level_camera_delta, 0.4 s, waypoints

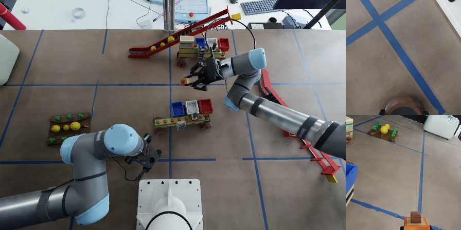R 76 610 379, -82 58 4, -17 -31 93, 32. L -131 680 57, 0 100 -2, -59 -1 -80, 52. Camera 699, 1 95 32, 100 -1 0

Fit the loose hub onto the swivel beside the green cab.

R500500500500500500468 L499501500500500500466
